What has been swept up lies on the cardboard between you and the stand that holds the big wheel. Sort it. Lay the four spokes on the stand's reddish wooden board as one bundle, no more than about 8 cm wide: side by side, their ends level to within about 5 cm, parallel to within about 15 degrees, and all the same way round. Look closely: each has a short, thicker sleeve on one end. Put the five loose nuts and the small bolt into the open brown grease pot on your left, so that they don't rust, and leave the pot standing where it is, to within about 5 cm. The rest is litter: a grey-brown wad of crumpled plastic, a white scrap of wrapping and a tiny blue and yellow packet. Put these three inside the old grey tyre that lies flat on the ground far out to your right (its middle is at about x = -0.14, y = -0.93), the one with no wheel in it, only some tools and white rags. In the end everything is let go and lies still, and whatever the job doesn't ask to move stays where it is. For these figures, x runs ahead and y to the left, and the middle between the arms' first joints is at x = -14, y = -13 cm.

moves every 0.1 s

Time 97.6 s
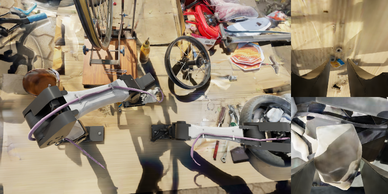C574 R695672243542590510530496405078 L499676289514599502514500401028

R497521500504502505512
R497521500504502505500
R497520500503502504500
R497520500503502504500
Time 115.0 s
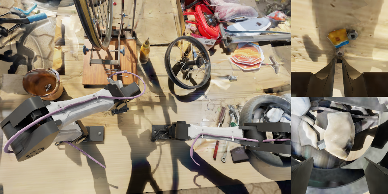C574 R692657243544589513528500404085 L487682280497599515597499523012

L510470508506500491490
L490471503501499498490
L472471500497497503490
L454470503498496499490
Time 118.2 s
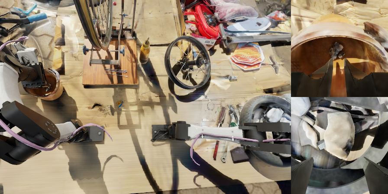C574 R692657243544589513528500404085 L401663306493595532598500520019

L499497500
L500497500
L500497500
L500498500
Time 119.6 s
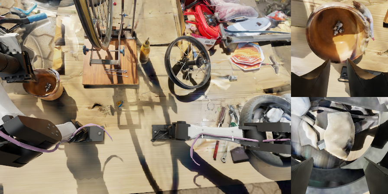C574 R692657243544589513528500404085 L403635302490595529598504521028

L515436472492493518500
L527469461487494518500
L532497455484494518500
L535527455484497515500
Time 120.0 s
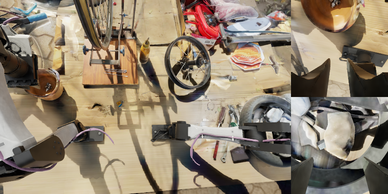C574 R692657243544589513528500404085 L416627289477596517597520516028

L534545458485498513500
L532555465488501510500
L531558472492503508500
L533560476494506505500
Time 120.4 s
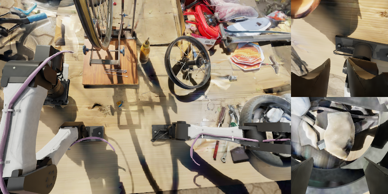C574 R692657243544589513528500404085 L430647278472596505596527502028

L536560478495509503500
L542558483495514500500
L547555487495518497500
L557546496494523493500
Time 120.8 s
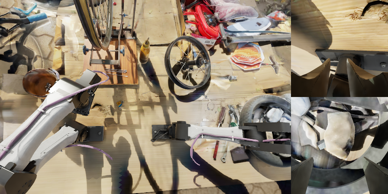C574 R692657243544589513528500404085 L442665275475596508595526480028

L564538500492528491500
L574520514495531488500
L580506523497534486500
L583492532499536485500
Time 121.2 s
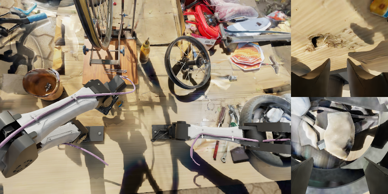C574 R692657243544589513528500404085 L469675282494599511583511446028

L583486537500539485500
L570490531500536489500
L559496526500532491500
L535505512498524496500
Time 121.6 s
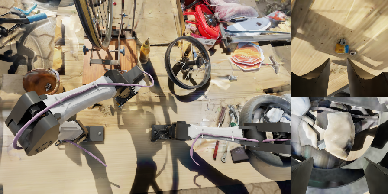C574 R692657243544589513528500404085 L488673292510599513564503423028

L517513501497516500500
L507510496497510502500
L505507496498506502500
L504505497498504502500
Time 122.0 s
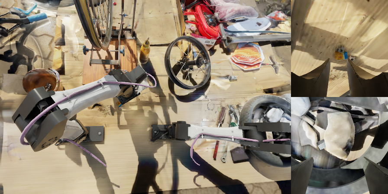C574 R692657243544589513528500404085 L492675294512599510555501416028

L504505497498503502500
L504505497498503502500
L504504497499502501500
L504502498
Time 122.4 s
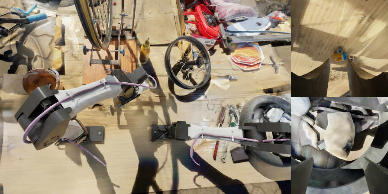C574 R692657243544589513528500404085 L492676293511599508553501415028

L503500500
L502500500
L502499501
L502499501
L502499501
L502499501
L501499501
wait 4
L501505501
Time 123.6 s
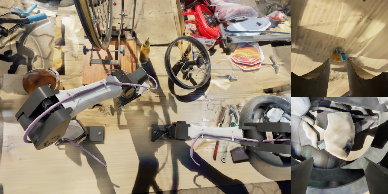C574 R692657243544589513528500404085 L493676293512599508553501415028

L501511501
L498513500
L494514496498500503500
L491512494497500503500
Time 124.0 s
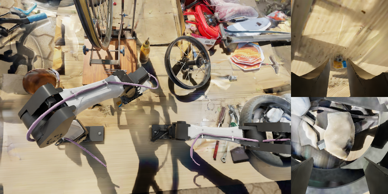C574 R692657243544589513528500404085 L495678295514598510553501415028

L490510493497500503500
L490509493498500503500
L489509493498500503500
L489509493497500504500
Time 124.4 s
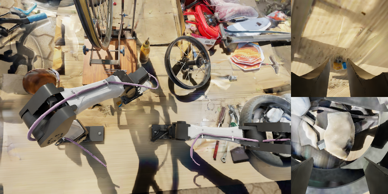C574 R692657243544589513528500404085 L495678295514598510553501415028

L489508493497500504500
L491506495498500503500
L493504496
L495505498
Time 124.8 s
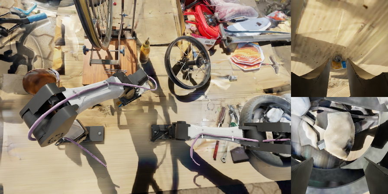C574 R692657243544589513528500404085 L493680293512599508553501415028

L498506500
L499507500
L500508501
L500506501
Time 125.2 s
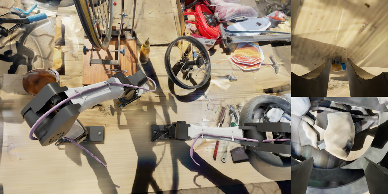C574 R692657243544589513528500404085 L493682293511599508553501415028

L500503501
L501501502501500500472
L501501502501500499472
L501501502501500499489
